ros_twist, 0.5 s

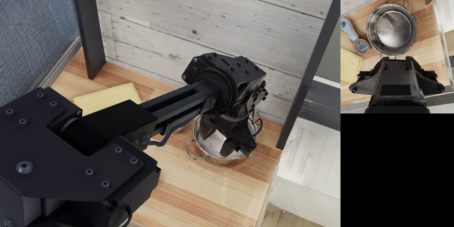R 326 -71 80, 6 12 -99, -38 -91 -14, 31. Camera 5 -133 617, 52 22 -83, 39 -92 0

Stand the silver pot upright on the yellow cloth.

twist: {linear: {x: 0.048, y: -0.058, z: -0.055}, angular: {x: 0.07, y: 0.00, z: 0.05}}
gripper: {position: 0.030}
